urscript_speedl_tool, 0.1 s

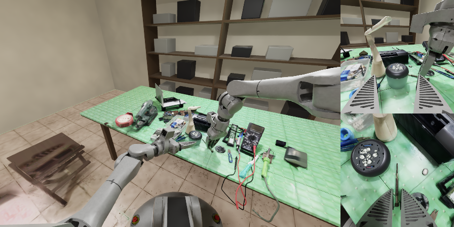R 229 588 607, -8 97 21, 94 0 33, 19. L 93 536 620, 72 28 63, 66 0 -75, 105. Base. Camera 609, -1 51 86, 100 1 0

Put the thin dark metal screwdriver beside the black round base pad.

speedl(in_tool([0.000, 0.000, 0.000, 0.00, 0.00, 0.00]), a=5) # right
rq_move(213) # right
speedl(in_tool([0.000, 0.000, 0.000, 0.00, 0.00, 0.00]), a=5) # left
rq_move(29) # left
set_base([0.000, 0.000, 0.00])
